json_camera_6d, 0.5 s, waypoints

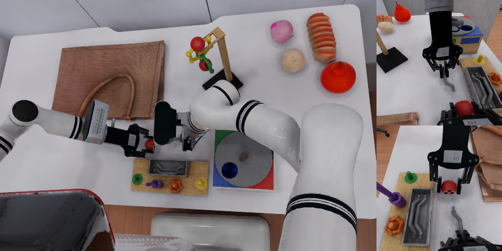R -14 36 841, -21 25 94, 0 -97 25, 7. L -112 54 844, 81 23 54, -12 97 -23, 33. Camera 831, -22 -25 -94
{"right": {"position": [-0.014, 0.036, 0.841], "rotation": [-0.977, -0.052, -0.206, -0.002, -0.967, 0.254], "gripper": 0.007}, "left": {"position": [-0.112, 0.054, 0.844], "rotation": [0.569, -0.126, -0.812, -0.117, 0.966, -0.232], "gripper": 0.033}}

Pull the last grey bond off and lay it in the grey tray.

{"right": {"position": [-0.029, 0.047, 0.808], "rotation": [-0.975, -0.108, -0.192, 0.039, -0.943, 0.330], "gripper": 0.000}, "left": {"position": [-0.112, 0.054, 0.844], "rotation": [0.569, -0.126, -0.812, -0.119, 0.965, -0.232], "gripper": 0.000}}
